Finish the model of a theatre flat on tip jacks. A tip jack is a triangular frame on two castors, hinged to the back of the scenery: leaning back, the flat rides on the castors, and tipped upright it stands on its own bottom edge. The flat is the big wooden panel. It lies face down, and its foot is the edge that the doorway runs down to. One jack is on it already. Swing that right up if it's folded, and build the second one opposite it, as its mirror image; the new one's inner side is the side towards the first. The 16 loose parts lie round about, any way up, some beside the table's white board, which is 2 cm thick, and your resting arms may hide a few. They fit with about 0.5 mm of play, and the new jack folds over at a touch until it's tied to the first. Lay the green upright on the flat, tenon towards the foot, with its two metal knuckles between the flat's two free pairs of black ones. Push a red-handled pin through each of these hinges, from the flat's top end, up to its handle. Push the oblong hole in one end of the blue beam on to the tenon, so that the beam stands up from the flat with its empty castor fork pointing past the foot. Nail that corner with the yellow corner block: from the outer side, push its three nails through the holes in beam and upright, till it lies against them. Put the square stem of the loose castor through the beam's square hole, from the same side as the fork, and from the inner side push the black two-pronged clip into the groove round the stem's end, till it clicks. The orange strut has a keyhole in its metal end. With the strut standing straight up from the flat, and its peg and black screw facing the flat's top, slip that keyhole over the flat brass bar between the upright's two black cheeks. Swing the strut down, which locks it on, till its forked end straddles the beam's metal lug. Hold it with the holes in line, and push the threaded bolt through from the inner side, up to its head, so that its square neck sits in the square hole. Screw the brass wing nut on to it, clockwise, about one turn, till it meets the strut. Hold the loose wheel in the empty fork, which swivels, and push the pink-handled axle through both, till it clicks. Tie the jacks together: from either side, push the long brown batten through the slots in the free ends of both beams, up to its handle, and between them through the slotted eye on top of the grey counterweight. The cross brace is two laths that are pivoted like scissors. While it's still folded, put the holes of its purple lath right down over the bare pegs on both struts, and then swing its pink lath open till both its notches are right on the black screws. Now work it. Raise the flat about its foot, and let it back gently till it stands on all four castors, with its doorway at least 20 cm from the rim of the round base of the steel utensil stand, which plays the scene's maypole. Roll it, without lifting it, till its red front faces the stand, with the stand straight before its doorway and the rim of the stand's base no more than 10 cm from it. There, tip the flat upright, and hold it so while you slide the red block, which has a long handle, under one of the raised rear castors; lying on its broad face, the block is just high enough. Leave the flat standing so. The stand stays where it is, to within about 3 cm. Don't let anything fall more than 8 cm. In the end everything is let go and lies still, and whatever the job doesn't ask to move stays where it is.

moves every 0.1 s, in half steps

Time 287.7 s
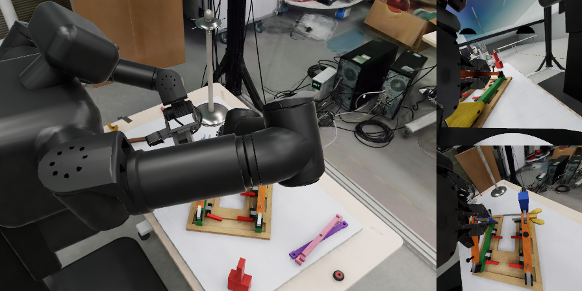C544 R505710450486583555483552417018e530600352 L488723433532544416512586550014e403655498

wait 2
R500498502
R500496502
R498496502
R494496502
R492496501
R490498501
R488498503
R486500503
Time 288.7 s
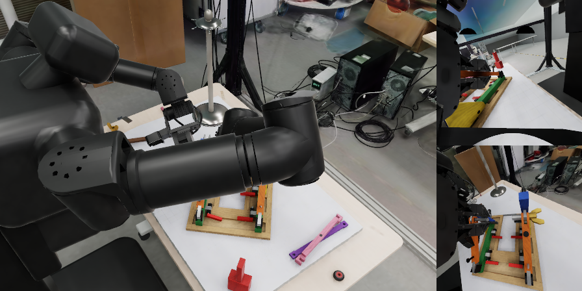C544 R505710450488583555482553417018e530600352 L488723433532544416512586550014e403655498

R484500505
R482498505
R480498506
R478496506
R476494506
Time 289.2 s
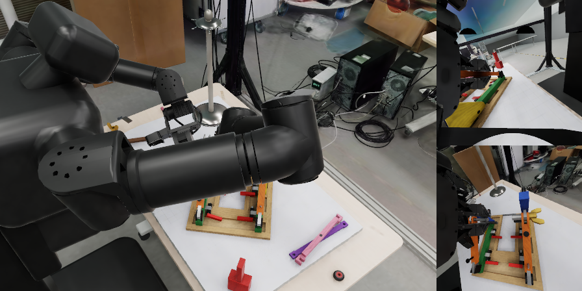C544 R505711450489583554482552417018e530600353 L488723433532544416512586550014e403655498

R474494504
R472494504
R470496504
R468496506
R466496507502496504490
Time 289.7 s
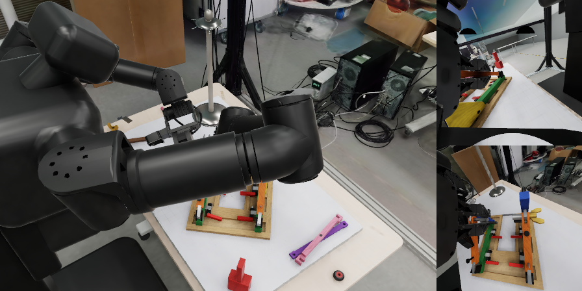C544 R505711450490583555482552417018e530600354 L488723434532544416512586550014e403655498

R466496507502496504490
R466496507502494504490
R466494507502494504490
R468494504502494504490
R468494504502494506490
R468494504502494506490
R468494504502494506490
R468494504502494504490
R468494504502494504490
R468494504502494504490
R468494504500494504490
R468494504500494504490
R468494504502494506490
R470494504502494506490
R472496504502494506490
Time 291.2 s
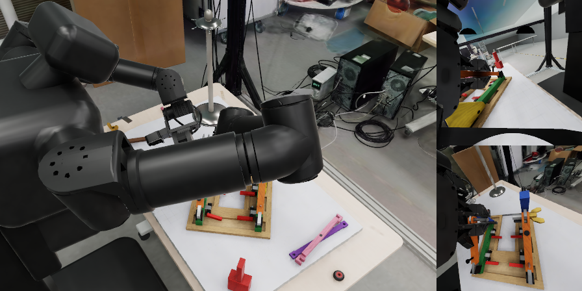C544 R504711450490583555482553417018e530600354 L487723434532545416512586550014e403655498

R476496504502494504490
R478494502502496504490
R480494502500496504490
R480496502500496504490
R482496501502496504490
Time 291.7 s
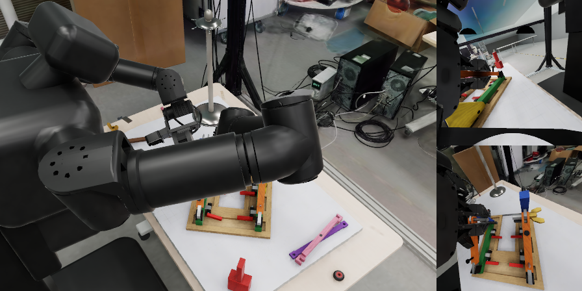C544 R504711450489583555482553417018e530600354 L487723434532545416512586550014e403655498

R484496499
R486496499
R488496499
R490496499
R492498499
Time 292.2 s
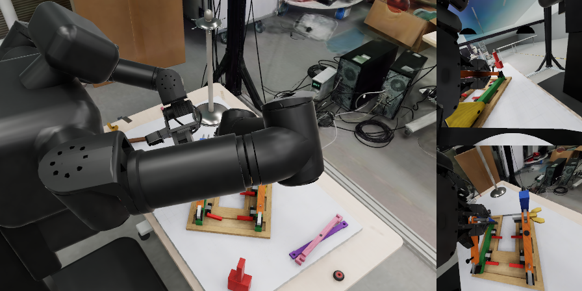C544 R504711450488582556482554417018e530600353 L487723434532545416512586550014e403655498

R494498498
R496498498
R498498498
R500498496
R502498496
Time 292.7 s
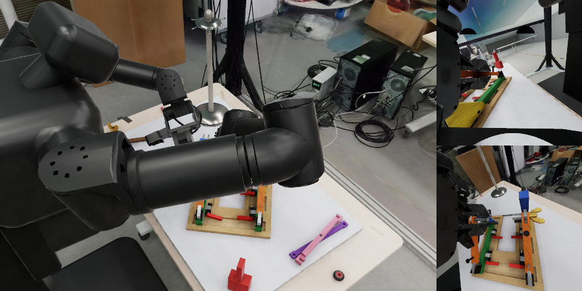C544 R504711450487582556483554417018e530600352 L487723434532544416512586550014e403655498

R504498496
R504498496
R506500496
R506500498
R506500500502500500490
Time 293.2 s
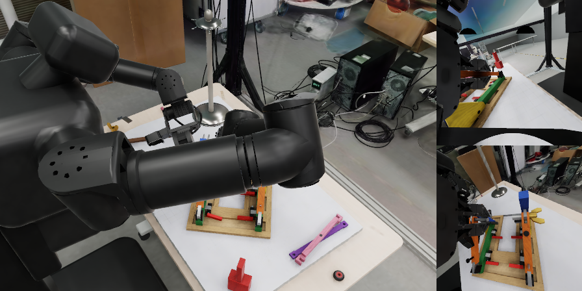C544 R504710450486582556483554417018e530600352 L487723434532544416512586550014e403655498

R506500500
R506498502
R504496502498502498490
R504496500494502500490
R502496498494500500490
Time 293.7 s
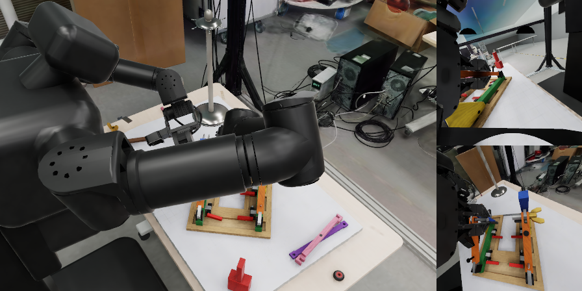C544 R504710450486583555483552417018e530600352 L488723433532544416512586550014e403655498

R502496498494500500490
R500498498498500500490
R498500500504500500490
R498500500
R500498500
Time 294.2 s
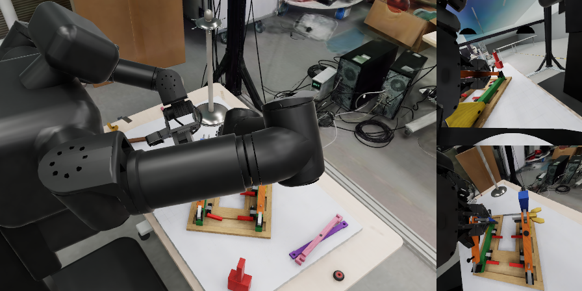C544 R505710450486583555483552417018e530600352 L488723433532544416512586550014e403655498

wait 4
R502498502
R502496502
R500496502
R498496502
R496496502
R494498500
R492498503
R490500503
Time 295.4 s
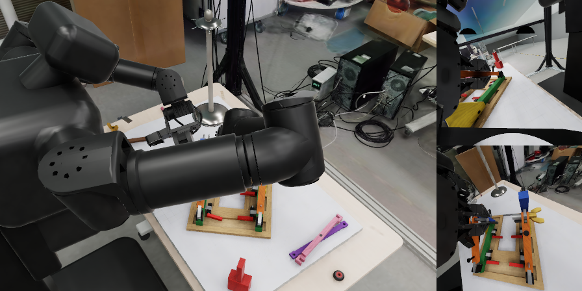C544 R504710450487583555482553417018e530600352 L488723433532544416512586550014e403655498

R488500505
R486500505
R484498505
R483498507
R481496507
